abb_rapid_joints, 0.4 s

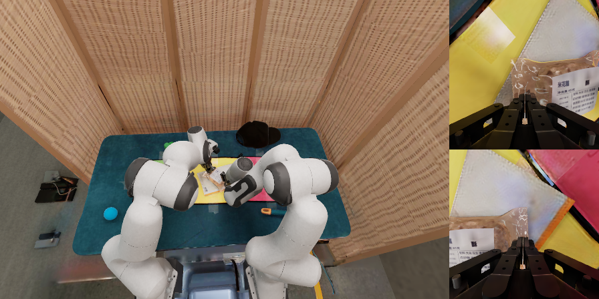R joints -21 21 32 -152 -22 180 30, 426 -85 28, 14 21 -97, -68 -69 -25, 1. L joints -39 30 18 -118 -31 137 0, 504 14 38, -17 -16 -97, -67 -70 23, 1. Camera -98 -36 1208, 54 -3 -84, -3 -100 2
T_ROB_R: MoveAbsJ [-20.7,20.8,31.6,-152.2,-22.4,180.1,30.4], vmax, fine, tool0;
T_ROB_R: g_MoveTo 1.3;
T_ROB_L: MoveAbsJ [-39.3,29.5,17.5,-118.5,-31.1,136.7,0.1], vmax, fine, tool0;
T_ROB_L: g_MoveTo 1.4;

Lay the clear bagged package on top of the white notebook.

T_ROB_R: MoveAbsJ [-17.7,21.7,29.6,-151.2,-19.9,182.0,28.2], vmax, fine, tool0;
T_ROB_R: g_MoveTo 0.1;
T_ROB_L: MoveAbsJ [-37.9,31.1,15.4,-117.0,-34.3,135.9,2.0], vmax, fine, tool0;
T_ROB_L: g_MoveTo 0.4;
